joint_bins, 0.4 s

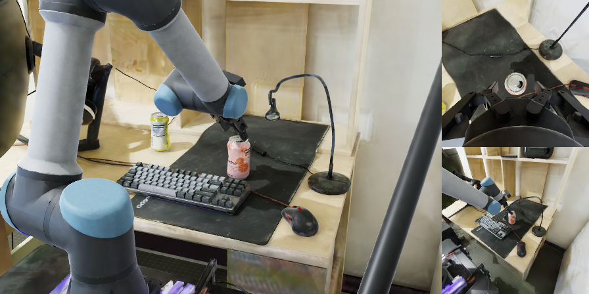R joints -191 -70 116 -164 -102 22, 621 -33 144, 41 -29 -86, -59 -81 0, 85. Camera -620 -460 660, 86 33 -39, 36 -93 0

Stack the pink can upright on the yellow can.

127 139 128 117 129 127 255
